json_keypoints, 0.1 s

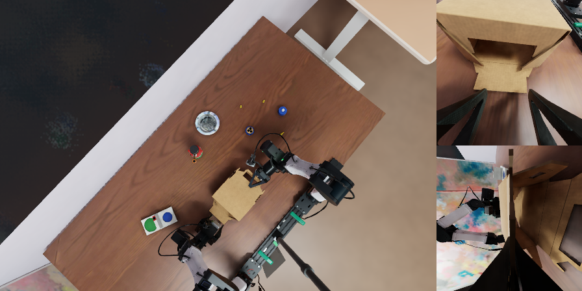R 250 -91 93, 11 95 -28, -2 -28 -96, 3. L 254 143 32, -5 -80 -60, -99 -2 10, 64. Camera 358 -5 1345, 10 -9 -99, -75 -66 -1
{"right": {"points": [237.2, -205.8, 126.7, 250.5, -88.0, 104.6, 250.1, -94.5, 82.3]}, "left": {"points": [260.0, 238.4, 104.3, 212.7, 141.9, 36.5, 295.9, 143.2, 28.3]}}

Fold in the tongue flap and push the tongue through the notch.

{"right": {"points": [237.1, -205.8, 126.5, 250.4, -88.5, 103.0, 250.0, -94.0, 83.7]}, "left": {"points": [269.2, 255.3, 101.5, 232.0, 157.3, 33.3, 302.8, 155.1, 34.6]}}
